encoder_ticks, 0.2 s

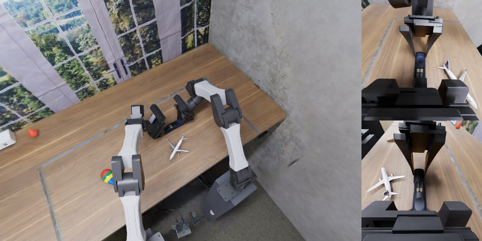R joints -10 134 101 -67 -49 -102, 423 -223 17, 2 76 -65, 100 -4 -1, 38. L joints -30 139 113 -37 42 50, 426 -92 28, -4 -74 -67, -100 2 4, 36. Camera -48 97 991, 42 -28 -86, -56 -83 0
1935,3568,3193,1285,1490,887,38,1710,3628,3329,1625,2522,2617,36

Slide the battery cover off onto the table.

1931,3567,3193,1287,1493,889,27,1718,3593,3343,1585,2532,2638,25
